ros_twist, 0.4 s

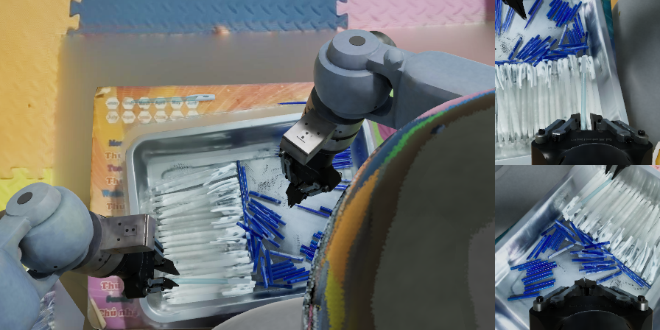R 363 -2 51, -21 21 -96, 71 71 0, 2. L 262 176 35, -1 -40 -92, -100 5 -1, 16. Camera 5 84 1130, 36 -2 -93, -6 -100 0

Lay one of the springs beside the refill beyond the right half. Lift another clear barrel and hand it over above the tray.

right_twist: {linear: {x: 0.000, y: 0.000, z: 0.000}, angular: {x: 0.00, y: 0.00, z: 0.00}}
right_gripper: {position: 0.000}
left_twist: {linear: {x: -0.001, y: -0.006, z: -0.034}, angular: {x: 0.00, y: 0.00, z: 0.00}}
left_gripper: {position: 0.014}
